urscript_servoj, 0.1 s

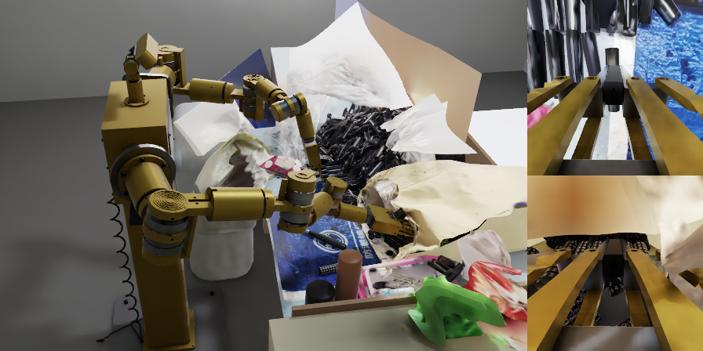R joints -13 85 -10 -40 12 50 94, 829 -202 56, 94 -1 -34, 0 -100 1, 0. L joints 0 96 -3 -51 -74 90 -72, 537 92 32, 24 0 -97, 1 -100 0, 0. Camera 111 -1490 1211, 11 82 -56, 99 -14 0
servoj([-0.2329, 1.4833, -0.1789, -0.7048, 0.2028, 0.8759, 1.6485]) # right
rq_move(255) # right
servoj([0.0040, 1.6796, -0.0559, -0.8834, -1.2942, 1.5640, -1.2627]) # left
rq_move(255) # left

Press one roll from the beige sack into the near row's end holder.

servoj([0.0048, 1.6796, -0.0558, -0.8858, -1.2916, 1.5637, -1.2634]) # left
